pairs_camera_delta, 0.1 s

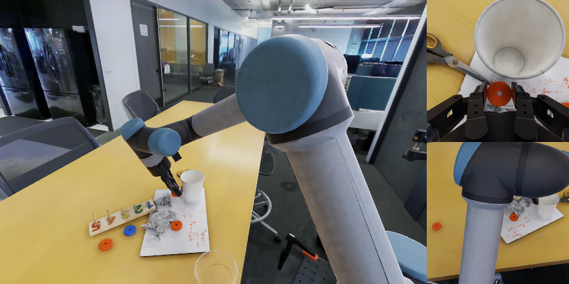R -139 176 776, 36 76 54, 42 39 -82, 35. Camera 555, 3 -91 -42

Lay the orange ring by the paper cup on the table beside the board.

position x=-1 y=-5 z=-1 rotation rx=+0.3 ry=-0.2 rz=+0.4 grip=-6
